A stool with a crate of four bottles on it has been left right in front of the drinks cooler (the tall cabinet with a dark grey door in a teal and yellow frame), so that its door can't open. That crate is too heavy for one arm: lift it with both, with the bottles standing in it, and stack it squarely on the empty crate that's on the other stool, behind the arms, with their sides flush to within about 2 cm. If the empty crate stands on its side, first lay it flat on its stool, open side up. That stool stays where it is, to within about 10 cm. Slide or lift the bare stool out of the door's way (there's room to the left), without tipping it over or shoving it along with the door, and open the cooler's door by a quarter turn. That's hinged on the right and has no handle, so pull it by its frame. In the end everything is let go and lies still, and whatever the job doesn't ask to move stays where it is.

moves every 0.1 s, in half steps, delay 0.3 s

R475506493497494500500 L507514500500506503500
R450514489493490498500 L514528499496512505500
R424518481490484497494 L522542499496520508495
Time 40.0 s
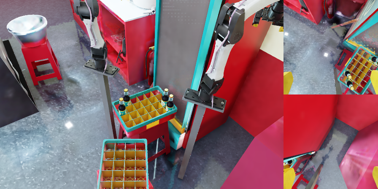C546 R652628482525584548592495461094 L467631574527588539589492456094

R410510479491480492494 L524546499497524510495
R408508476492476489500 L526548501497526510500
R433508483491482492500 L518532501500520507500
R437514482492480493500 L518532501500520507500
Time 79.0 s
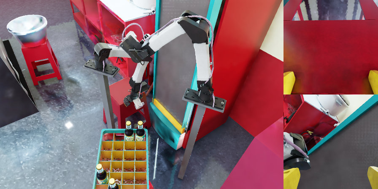C546 R503666508511514598566425504082 L485831540479595522423498436090

R506474582521526532500 L426494579510500517500
R509478580520526530500 L434494579510500517500
R509480583521526529500 L438494571511498519500
R507478587521526529500 L447494566513496518500
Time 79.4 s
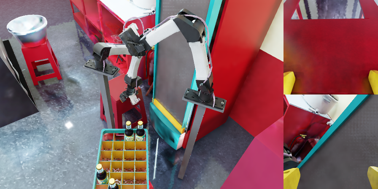C546 R505662522525509596575435487082 L475831552476594523424497435090

R509478583521524529500 L453494557513496518500
R513482585524524529500 L459478542513496518500
R516484585524524529500 L466460532513496518500
R514486584525524527500 L474446529512496516500
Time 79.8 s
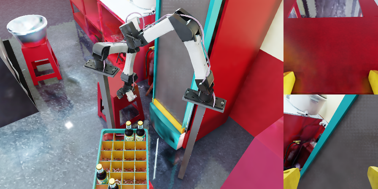C546 R508660536537505593578444472082 L468831561474593524426496433090

R514488584525522527500 L488424524512496513500
R516490583525522527500 L506408525513498508500
R516492580525522527500 L517402520514498505500
R519500583526522525500 L493420528510486497500
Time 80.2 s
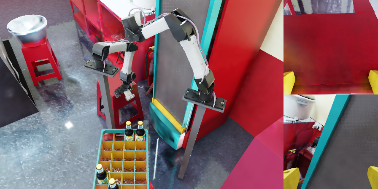C546 R511658548547502588580456459082 L464827560469592524426493433090

R523506585527522527500 L466442532505476494500
R521512576526520525500 L449460532501470492500
R524520577527518523500 L437464529497466490500
R525522571528518524500 L445466526497472490500
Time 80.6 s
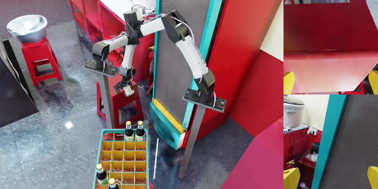C546 R514657562557498582578470445082 L463815560467591525428493431090

R523524565527516523500 L453466527497476490500
R518520549519510516500 L470474527498484491500
R519510533513506511500 L478476524497488492500
R517504523509504508500 L479478518495490494500
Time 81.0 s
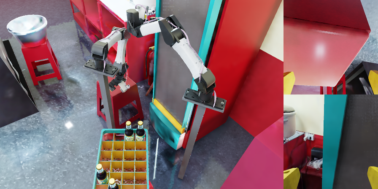C546 R519660575567495574573487433082 L450810563467593516445494417090

R515500521508502507500 L477478512494490495500
R515506521505502504500 L477480509492490496500
R514514519 L482482509493492498500
R511516519503502500500 L486484508493494498500
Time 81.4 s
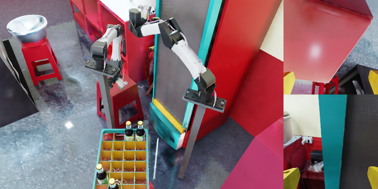C546 R522660579570495571571494430082 L446807566469594513452496412090

R510514517 L489484508495494496500
R509510516 L487484509496494498500
R509508516 L487482509496494498500
R506508515 L492482509
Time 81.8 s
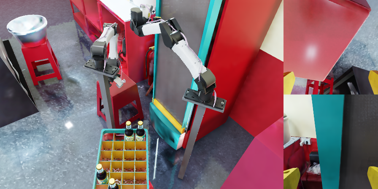C546 R524661581571494570570494429082 L443806566470595510456496410090

R502508513 L496486508
R499508513 L500488507
R498508511 L502488506
R498508511 L502488506
